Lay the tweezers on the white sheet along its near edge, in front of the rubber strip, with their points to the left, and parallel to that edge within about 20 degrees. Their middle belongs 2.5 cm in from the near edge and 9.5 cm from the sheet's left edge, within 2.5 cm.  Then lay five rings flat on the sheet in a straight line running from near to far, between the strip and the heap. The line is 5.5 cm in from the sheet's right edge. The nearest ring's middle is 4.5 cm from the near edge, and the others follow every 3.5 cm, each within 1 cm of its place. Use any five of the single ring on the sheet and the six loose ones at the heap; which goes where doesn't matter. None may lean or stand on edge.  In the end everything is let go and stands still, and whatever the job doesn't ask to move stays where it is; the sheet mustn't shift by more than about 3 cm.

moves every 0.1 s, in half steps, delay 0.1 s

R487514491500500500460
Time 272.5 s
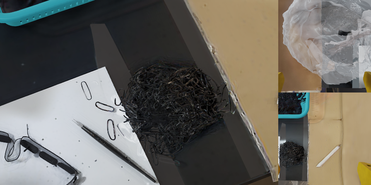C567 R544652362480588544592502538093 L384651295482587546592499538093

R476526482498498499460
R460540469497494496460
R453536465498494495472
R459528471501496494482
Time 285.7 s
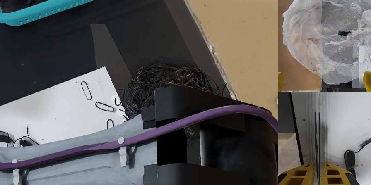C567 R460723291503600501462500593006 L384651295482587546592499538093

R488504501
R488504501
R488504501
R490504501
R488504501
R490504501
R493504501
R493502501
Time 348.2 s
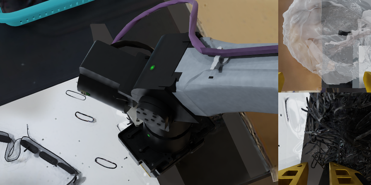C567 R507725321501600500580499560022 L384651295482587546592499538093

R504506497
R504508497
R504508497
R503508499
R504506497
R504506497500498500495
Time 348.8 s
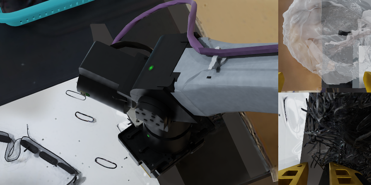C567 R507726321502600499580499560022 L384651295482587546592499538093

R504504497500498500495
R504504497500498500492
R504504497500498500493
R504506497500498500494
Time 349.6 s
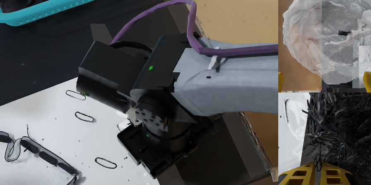C567 R506726321501600500580499561005 L384651295482587546592499538093

R505506496
R505504496498500499506
R505504496
R505506496
R505504496
R505504496
R505506496
R505506496
R505504496
R505504496
R505504496
R505504496
R505504496
R505504496
R505504496
R510496485
R514488474
R518466467
R523446462
R508434468498492499500
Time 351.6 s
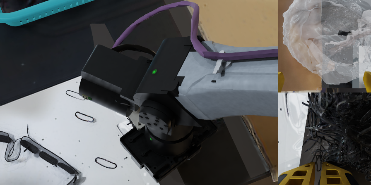C567 R507725319501600500579499562005 L384651295482587546592499538093

R494432474498482499500
R477440479498472499500
R472446480498462499500
R470460479499456497500
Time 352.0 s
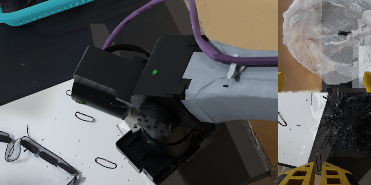C567 R505717317500600500573500568005 L384651295482587546592499538093

R468470478497452496500
R467484477497452494500
R464488478498450495500
R463498480497454496500
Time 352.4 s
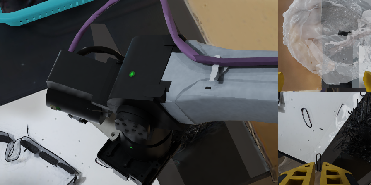C567 R499714315500600501557500582005 L384651295482587546592499538093

R465508481497456496500
R472518485499468497500
R474522486500480500500
R473518487500488504500
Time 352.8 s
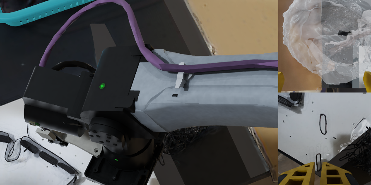C567 R496717313504600500541499591005 L384651295482587546592499538093

R477512492502494505500
R481512492500496504500
R485514490
R488518489
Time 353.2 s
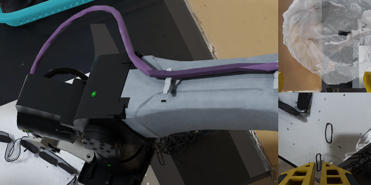C567 R493719312502600500539499592005 L384651295482587546592499538093

R489518487
R489518487
R489518487
R493514487
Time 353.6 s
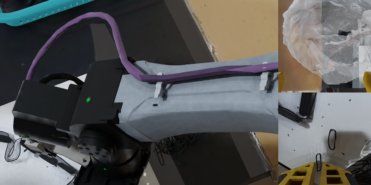C567 R492722312502600500538499593005 L384651295482587546592499538093

R495510488
R496504491
R496502491
R499502490
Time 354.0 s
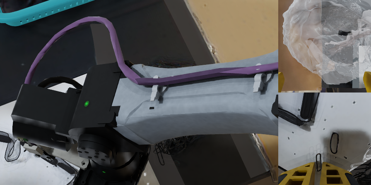C567 R491723312502600500537499593005 L384651295482587546592499538093

R499504490
R499502490
R499502490
R499502490
R499502490
R499502490
R498502492
R498502495
R499502497
hold
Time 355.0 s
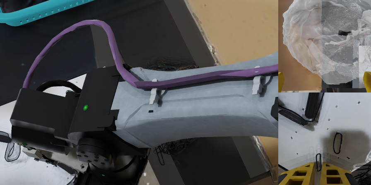C567 R491723311502600500536499593005 L384651295482587546592499538093

hold
hold
R498506495
R498508492
R499508493
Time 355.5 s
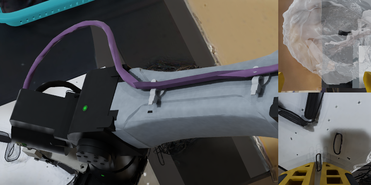C567 R491723311502600500537499593005 L384651295482587546592499538093

R498504495
R498502499500500500514
R498500499500500500509
hold
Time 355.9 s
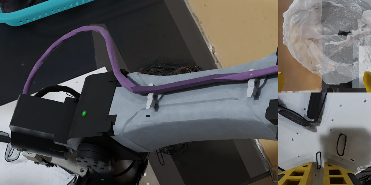C567 R491724310502600500537499593013 L384651295482587546592499538093

hold
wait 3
R498476499
R500454500
R501426503499496502524
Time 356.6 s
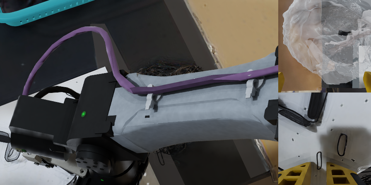C567 R491724310502600500537499593014 L384651295482587546592499538093

R504402505501490503524
R525394520500476504513
R549394536501462503500
R572422552500454500500
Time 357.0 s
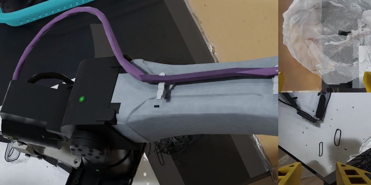C567 R490714311500600501533499595038 L384651295482587546592499538093

R581448560500450500500
R568468546498454499500
R571482541498450499500
R573486542498448499500
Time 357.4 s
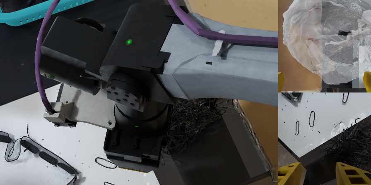C567 R499708321499600501517499599038 L384651295482587546592499538093

R564486537497454501500
R563482539498452504500
R565484540498448504500
R560486532496454503500
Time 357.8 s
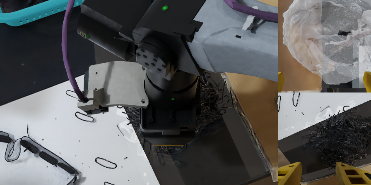C567 R508708329499600501499499600038 L384651295482587546592499538093

R562484536498452504500
R565486535497448505500
R559486530495454504500
R560488532497452505500
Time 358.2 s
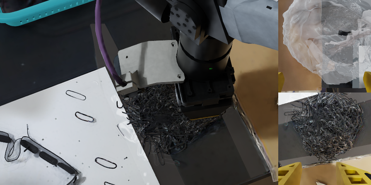C567 R517708337499600501482499598038 L384651295482587546592499538093

R560492532495448504500
R552492526495454504500
R542514518495462504500
R527532508495466504500
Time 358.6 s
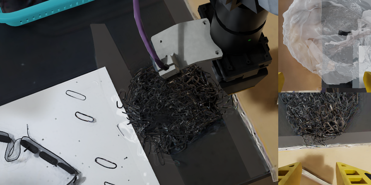C567 R526708345498600501467499594038 L384651295482587546592499538093

R517536502495474504500
R503538506497482505500
R489532508501488507500
R485530506501492507500
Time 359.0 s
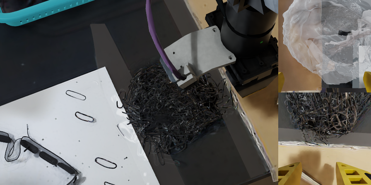C567 R529713345499600498457501590038 L384651295482587546592499538093

R487520502499492506500
R487516502499494506500
R487514502499494506500
R488518498497494505500
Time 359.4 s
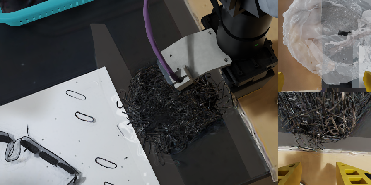C567 R528717347498600499457500590038 L384651295482587546592499538093

R488516496497494505500
R487516495497494505500
R487516495497494505500
R488512496497496505500
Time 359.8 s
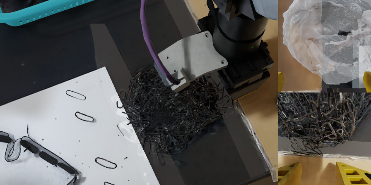C567 R527719347498600499456500590038 L384651295482587546592499538093

R492508493497496505500
R494502494498496504500
R495502493498496504500
R495500493496496503500
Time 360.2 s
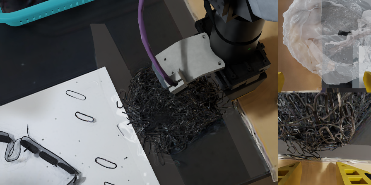C567 R526720347497600499456499590038 L384651295482587546592499538093

R497500494
R498500492
R497500494
R497500494
R497500494
R497500494
R497498494
R497498494
R498498495
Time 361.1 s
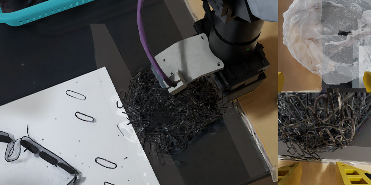C567 R526721347497600499455500589038 L384651295482587546592499538093

R498500495
R500498496
R500498496
R498508495
R496514495
R496516495
R496516495
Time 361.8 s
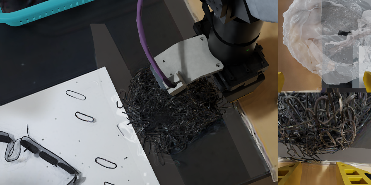C567 R526721347497600499455500589038 L384651295482587546592499538093

R495516497
R495516497
R495514497
R494512499
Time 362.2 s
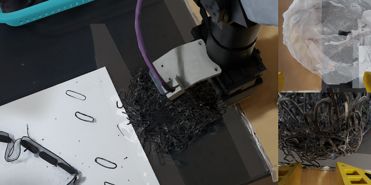C567 R525724347497600498455501589038 L384651295482587546592499538093

R494506499
R492504498
R495502497
R495502497
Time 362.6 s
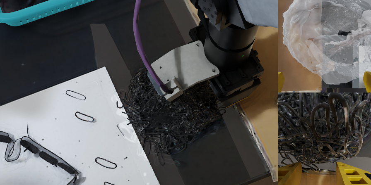C567 R525725347497600498454500589038 L384651295482587546592499538093

R496502498
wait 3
R496502498
R496504495
R497504496
R497504496
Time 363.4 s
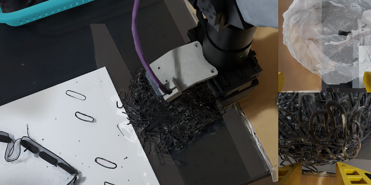C567 R524725347497600498454500589038 L384651295482587546592499538093

R499504497
R499504497
R499502497
hold
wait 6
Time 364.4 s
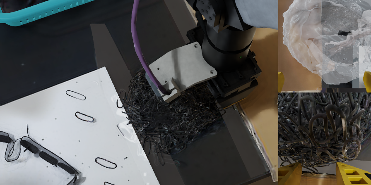C567 R524726347496600498454500589038 L384651295482587546592499538093

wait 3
R499504497
R499506497
R499506497
R499506497
R499506497
R499506497
R499506497499500502495
R499506497499500502495
R499506497499500502492
R499506497499500502492
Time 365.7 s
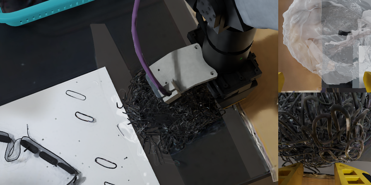C567 R524726346497600498454501589033 L384651295482587546592499538093

R498506499499500502492
R496504503502500501492
R495504504502500501492
R497504505502500501495
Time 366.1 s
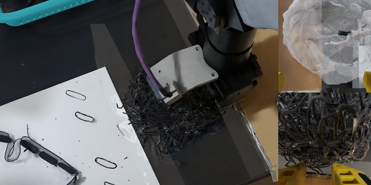C567 R525726345497600497454502589027 L384651295482587546592499538093

R495504504502500501495
R495504504502500501506
R497504505
R495504504
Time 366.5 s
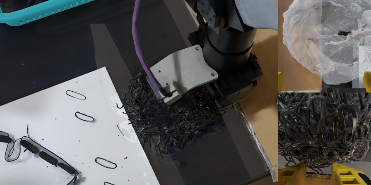C567 R525726345497600497454502589027 L384651295482587546592499538093

R495504504
R497504505
R497504505
R497504505
R495504504
R495504504
R495504504
R497504505
R497504505
R497504505
R505482507
R512460511
R509432514503494504500
R505406512503490504500
R487380502505476503500
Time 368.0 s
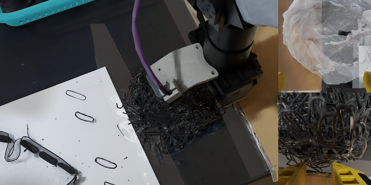C567 R524724345497600495454503589027 L384651295482587546592499538093

R474370488506462501500
R459398471504456497500
R448430454500454496500
R458456457498462495500
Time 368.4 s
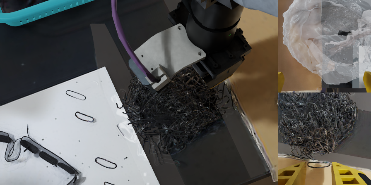C567 R516711345494600498441498581027 L384651295482587546592499538093

R454468464500464496500
R448474470502464496500
R448476474502466496500
R444476474504466497500
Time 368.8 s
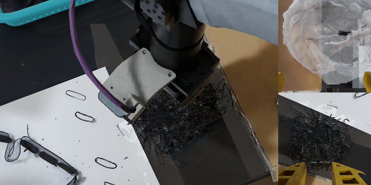C567 R506709337495600495427500568027 L384651295482587546592499538093

R440474477504464497500
R444476477504466497500
R444484477504464497500
R444492477504464497500
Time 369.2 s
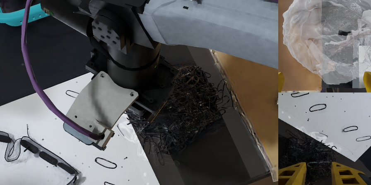C567 R494709332496600495416499555027 L384651295482587546592499538093

R450494482504468497500
R466512491504474497500
R482524504504480500500
R489524512506484501500
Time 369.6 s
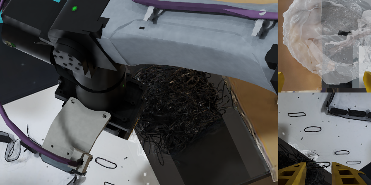C567 R487713327499600493410502543027 L384651295482587546592499538093

R487526511507488504500
R486522509507490504500
R484520509507492504500
R487510511506494501500
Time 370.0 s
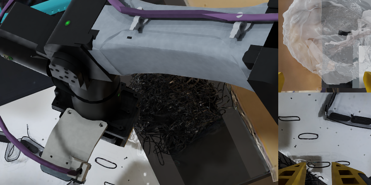C567 R486718326499600493408502540027 L384651295482587546592499538093

R489506512506494501500
R492504511506496501500
R492504511506496501500
R493506512506496501500
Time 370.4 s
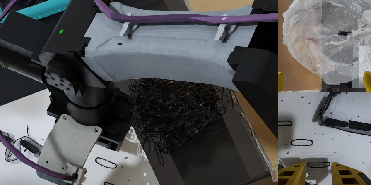C567 R484721326499600493408501539027 L384651295482587546592499538093

R494506511506496501500
R494506511506498501500
R496502512504498500500
R498498512
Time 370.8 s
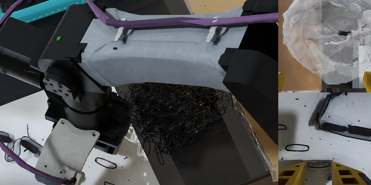C567 R483723325498600493407501538027 L384651295482587546592499538093

R500494513
R500490513
R500490513
R500490513
R500490513
R500490513
R501490512
R499490511
R500490509
R500490509
R500490509
R500490509
R500490509
R500490509
R500492509
R501492507
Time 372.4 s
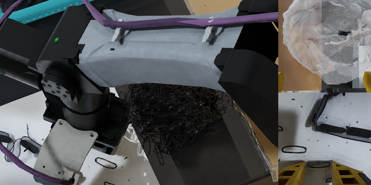C567 R482724325498600494407500538027 L384651295482587546592499538093

R503494506
R504496505
R507496504
R507496504
R507496504
R507496504
R507496504
R507496504
R505496503
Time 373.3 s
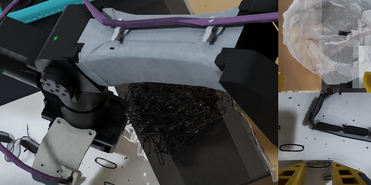C567 R482724326497600494407500537027 L384651295482587546592499538093

R505496503
R504496502
R502496501
R502496501
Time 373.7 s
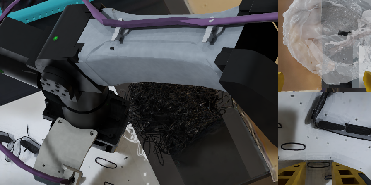C567 R482724326498600495407500537027 L384651295482587546592499538093

R501496503
R502496501
R501496503
R501496503
hold
R502496501
hold
R501496503502500501514
R501496503502500501509
R501496503
R500496500
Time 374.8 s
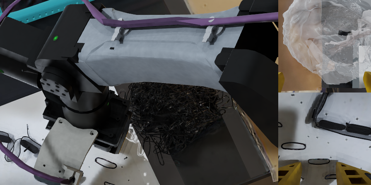C567 R483724326499600495407501537037 L384651295482587546592499538093

hold
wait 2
R500474500
R500452500
R503426499499506502500
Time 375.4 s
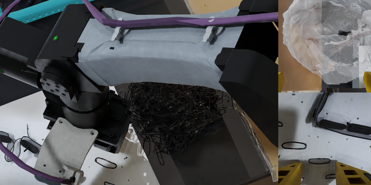C567 R483723326499600495407501537036 L384651295482587546592499538093

R508406498500510504500
R526394494496524507500
R542390489492536507500
R564400487487548507500
